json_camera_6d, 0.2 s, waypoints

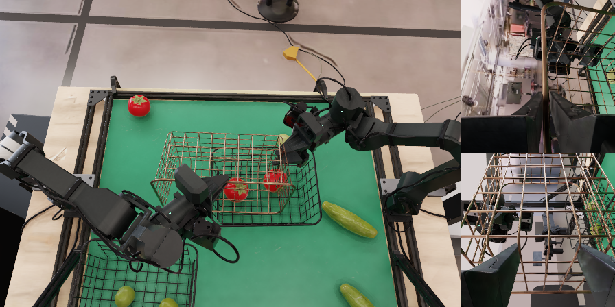R 110 8 819, -84 49 -23, -2 40 92, 53. L -15 51 678, 73 -54 42, -3 59 81, 7. Camera 1019, 2 -41 -91
{"right": {"position": [0.110, 0.008, 0.819], "rotation": [-0.543, -0.773, 0.327, -0.020, 0.401, 0.916], "gripper": 0.053}, "left": {"position": [-0.015, 0.051, 0.678], "rotation": [0.685, 0.600, -0.413, -0.032, 0.592, 0.806], "gripper": 0.007}}

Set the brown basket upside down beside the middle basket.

{"right": {"position": [0.142, 0.020, 0.817], "rotation": [-0.548, -0.768, 0.331, -0.017, 0.406, 0.914], "gripper": 0.034}, "left": {"position": [0.018, 0.062, 0.672], "rotation": [0.690, 0.595, -0.411, -0.027, 0.589, 0.808], "gripper": 0.000}}
